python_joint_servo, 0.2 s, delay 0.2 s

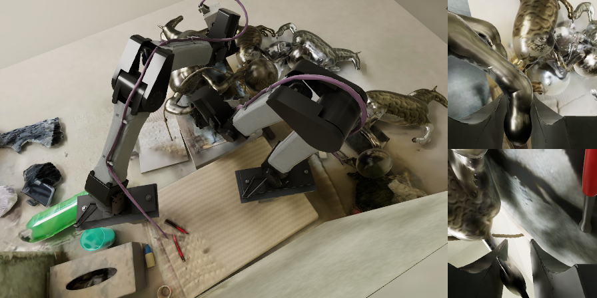R joints 44 83 18 24 21 116, 263 -15 278, 75 24 -61, -62 -4 -78, 25. L joints -43 141 107 -2 -22 -43, 498 -174 274, 80 -23 -55, 0 -92 39, 22. Camera -165 -44 946, 37 -6 -93, -16 -99 0
right.servo_j([0.774, 1.446, 0.308, 0.419, 0.363, 2.020])
right.gripper.move(0.025)
left.servo_j([-0.753, 2.462, 1.860, -0.029, -0.390, -0.750])
left.gripper.move(0.022)

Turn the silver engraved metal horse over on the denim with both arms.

right.servo_j([0.795, 1.387, 0.320, 0.322, 0.357, 1.996])
right.gripper.move(0.045)
left.servo_j([-0.756, 2.419, 1.814, -0.033, -0.399, -0.746])
left.gripper.move(0.048)
